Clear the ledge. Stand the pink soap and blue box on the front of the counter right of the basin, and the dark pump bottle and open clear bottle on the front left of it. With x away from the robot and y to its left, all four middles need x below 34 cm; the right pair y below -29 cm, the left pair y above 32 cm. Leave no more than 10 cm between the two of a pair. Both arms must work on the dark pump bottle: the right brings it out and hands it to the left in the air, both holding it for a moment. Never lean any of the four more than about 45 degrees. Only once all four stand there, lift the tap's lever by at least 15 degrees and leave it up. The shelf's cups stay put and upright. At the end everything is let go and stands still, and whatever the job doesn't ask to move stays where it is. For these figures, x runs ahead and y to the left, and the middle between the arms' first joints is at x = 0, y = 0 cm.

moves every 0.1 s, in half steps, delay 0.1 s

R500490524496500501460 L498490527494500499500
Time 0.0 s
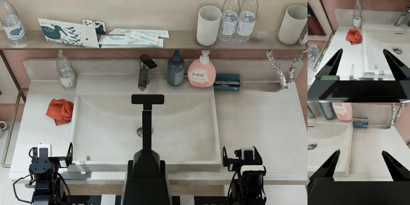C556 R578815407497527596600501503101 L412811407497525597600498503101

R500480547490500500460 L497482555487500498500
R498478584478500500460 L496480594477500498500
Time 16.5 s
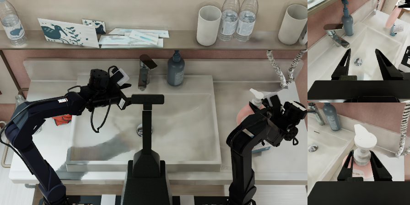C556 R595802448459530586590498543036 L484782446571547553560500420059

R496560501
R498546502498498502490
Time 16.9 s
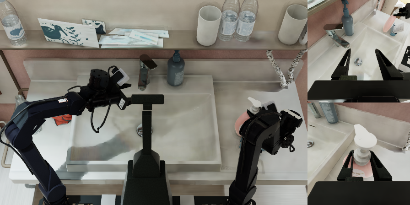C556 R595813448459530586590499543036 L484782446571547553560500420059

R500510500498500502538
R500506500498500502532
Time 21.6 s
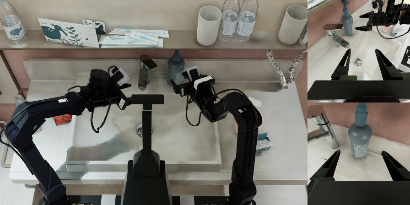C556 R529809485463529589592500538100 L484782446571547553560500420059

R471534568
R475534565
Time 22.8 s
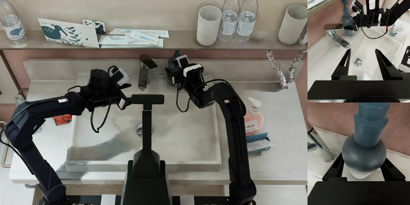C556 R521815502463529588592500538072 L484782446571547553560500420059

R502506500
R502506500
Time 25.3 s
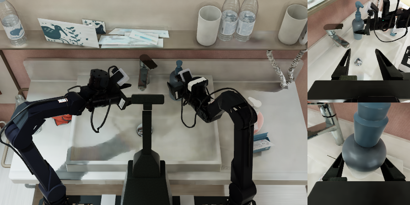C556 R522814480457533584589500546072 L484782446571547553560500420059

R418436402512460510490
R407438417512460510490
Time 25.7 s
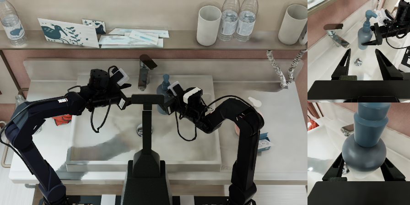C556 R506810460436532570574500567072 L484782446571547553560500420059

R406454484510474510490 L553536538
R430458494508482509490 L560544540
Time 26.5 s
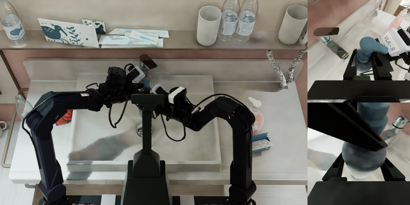C556 R490809455426532559562500578072 L496791456570548553560501420029

R493458505508500511490 L504498497500502498473
R495460505510500510490 L503498495500502498473
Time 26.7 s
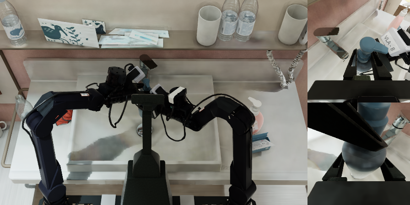C556 R490809455426532559562500578072 L496791456570548553560501420029

R495466505508498509490 L504492497502500498490
R494474503505498507490 L504484499503500495490
R496480501505498505490 L506478501503502493490
R496488501503498504490 L505472503505500493490
R498494498 L507466503507500491490
R497502496500498502490 L507458505507500491490
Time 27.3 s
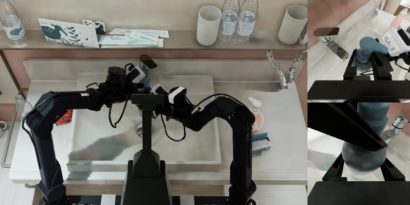C556 R490809455426531559562500578072 L496791456570548553560501420029

R498498498500498502530 L507460505507500491490
R498496498502498500530 L505462505508500488490
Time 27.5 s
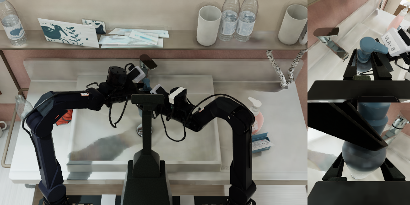C556 R490809455425531559562501578072 L496791456570548553560501420029

R520486484502498500524 L505462503508500488490
R537478469502500502506 L504466501507500491490
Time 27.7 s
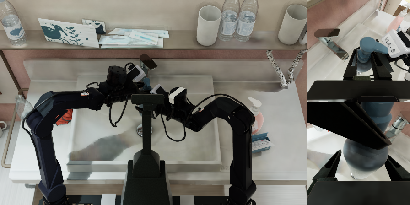C556 R491809455425531559562500579097 L497790456570547553560501420029

R565460465503504504460 L477468496507496491490
R583450465503508504460 L450468492507490491490
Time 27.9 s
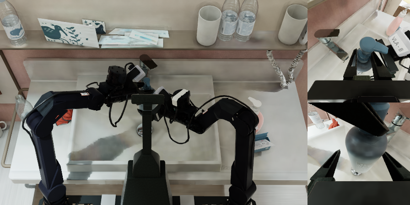C556 R495808451425532559562500579093 L496790456570547553560501420029

R584446496505518505460 L409466487507484493490
R578450527507526507460 L382468484507478493490
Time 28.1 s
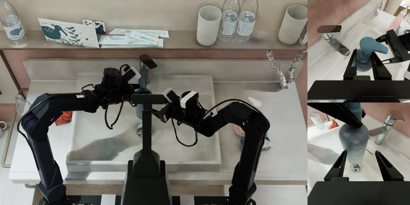C556 R502803449427530562565500576061 L491790454569547555562500422029

R557460547507530507460 L367470480507476493490
R541470552507530507460 L367472480507476495490
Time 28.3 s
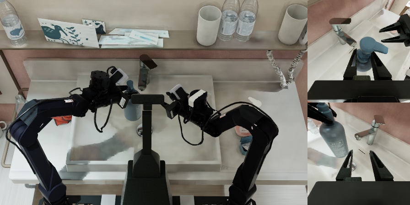C556 R508799451431527567570500571040 L482790453565547559567500426029

R512482557507528507476 L367476480507474495490
R489488565510528509494 L367480480507472495490
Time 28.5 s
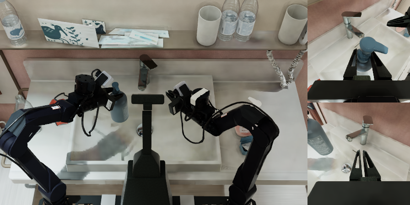C556 R513797457441525577579499561003 L465789450559547565574501433029

R471500554507522507500 L367482480508470497490
R463504543505516505500 L365484483508468497490
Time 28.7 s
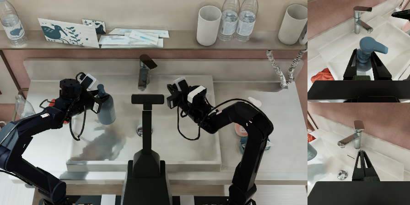C556 R513797464449522583585499552000 L452789448553547570580500440029

R473500523503506504500 L363484485508466499490
R487498506 L362486485509464503490
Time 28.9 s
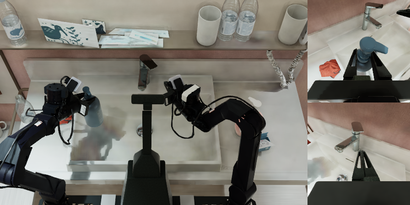C556 R510798467453521586588499548000 L439790445547547575585499448029

R496494501 L362488485507462503490
R498492500 L360492486507462505490
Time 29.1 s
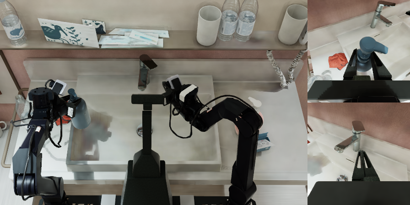C556 R509799468453521586588499548000 L427790443539547579590498457029

R498492500 L358500486505462507490
R498490500 L355506484503462506490
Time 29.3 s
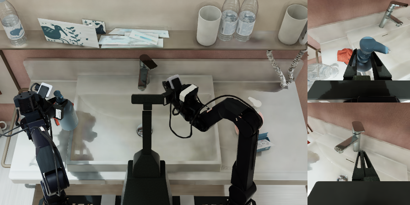C556 R509799468453521586588499548000 L414790442530546584594500467029

R498490500 L388536489501470504490
R498490500 L424560495501480504490
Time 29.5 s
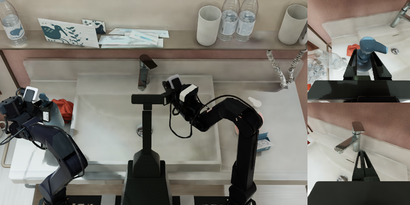C556 R509799468453521586588499548000 L401792440518546587598501479029

R498492500 L471580497502494502490
R498492500 L490588500
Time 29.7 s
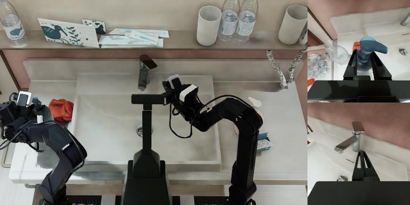C556 R509799468453521586588499548000 L394799440513547588599502485029

R498492500 L504574501
R498492500 L506558501
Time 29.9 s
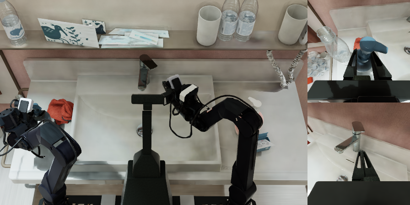C556 R509799468453521586588499548000 L393808439512547588599502486029

R500492500 L506542499500502500490
R498492500 L505536495498500498490
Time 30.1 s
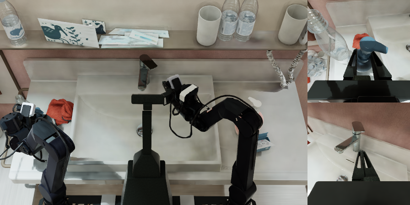C556 R509799468453521586588499548000 L393813439512547588599501486029

R498494500 L505522495498500498533
R500494500 L503512495498500498533
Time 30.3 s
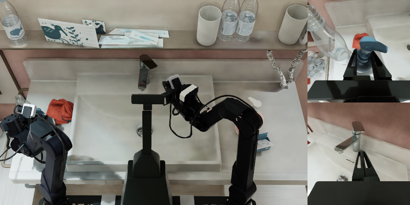C556 R509799468453521586588499548000 L394814439512546588599503485031

R500494500 L503510495497500496526
R498496500 L504504499500500498507
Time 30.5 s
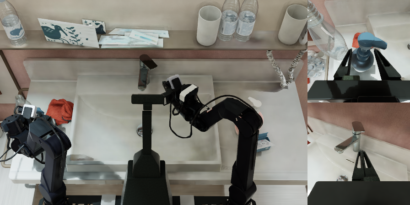C556 R509799468453521586588499548000 L394815439512546588599502485056

R498496500 L504504499
R500494500 L504504499
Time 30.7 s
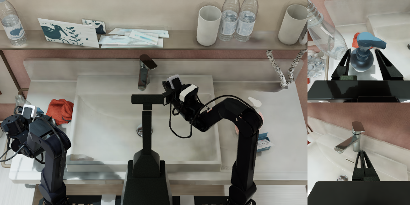C556 R509799468453521586588499548000 L394815439512546588599502485059

R500494500 L504504497
R498494500 L502504498
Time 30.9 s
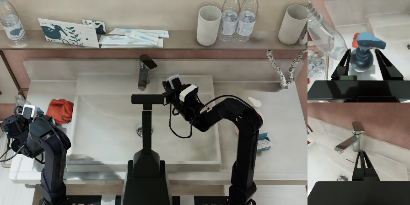C556 R509799468453521586588499548000 L394815439512546588599502485060

R498494500 L502504498
R498496500 L502504500
R498496500 L504502499
R500494500 L504502497
R500494500
R500494500
R498494500
R498494500
R498496500
R498494500
R500494500
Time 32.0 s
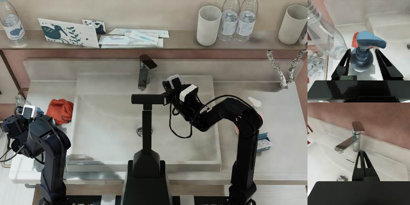C556 R509799468453521586588499548000 L394816439512546588599501485060

R500494500
R498496500
R498496500
R500494500
R500494500
R498494500
R498496500
R500496500
R484500525 L497490484500498500500
R470506550 L494482466500494500500
R458514572 L488468455500488502500
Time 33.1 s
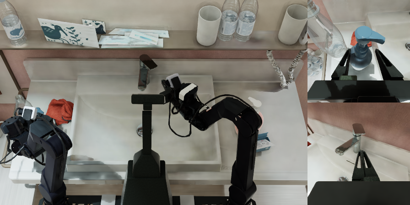C556 R507798470453519586588500548000 L394816436513548587599499486060

R453524581 L486460452501488504500
R460520572 L495456456499484504500
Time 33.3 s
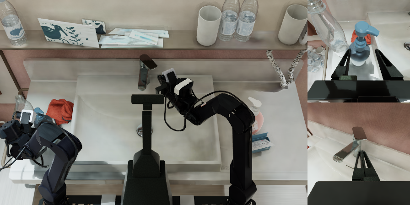C556 R503799477453519586588500548000 L394814431511548587599499488060

R468516560 L502456463494476501500
R480490540 L510460474494482503500
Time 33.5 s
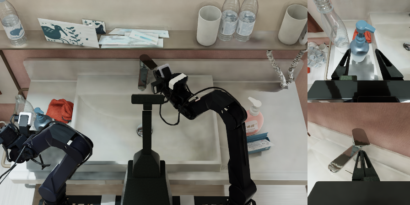C556 R499801483453519586588500548000 L394810427505550587600498495060

R488466526 L511466482496486503500
R491448516 L505480491498492502500
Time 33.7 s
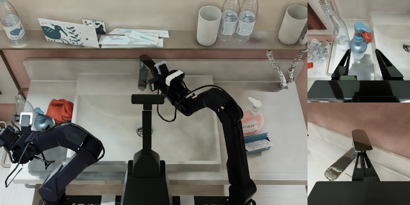C556 R498802486453520586588500548000 L395808425501551586600499499060

R492438514 L498492498
R493438515 L496496501
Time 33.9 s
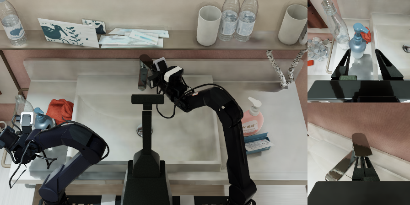C556 R497800488453523585587499548000 L396806423498552586600499503060

R491436516505502505500 L498496500
R494450511505502505500 L498496500
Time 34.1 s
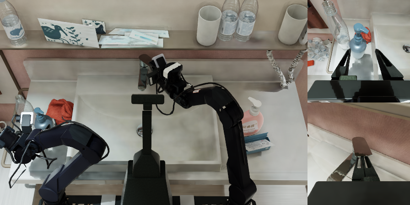C556 R496796489453524585588499548000 L396806423498552585600500503060

R495464505505500505500 L496496501
R503494493505500505500 L496496501
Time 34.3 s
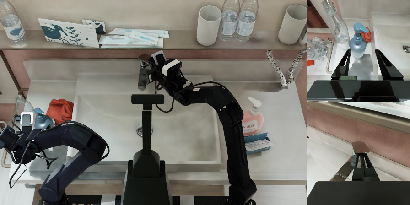C556 R495794490454523586588499548000 L396806423498552585600500503060

R509520482 L498496502
R529522444502500502540 L498496502
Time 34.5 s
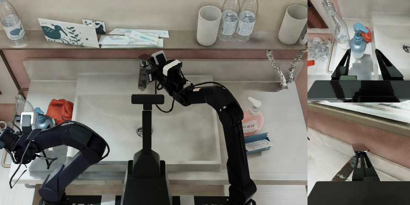C556 R496794490454521586588500547000 L396806423498552586600500503060

R544516415498498498540 L498496502
R553494397498498500539
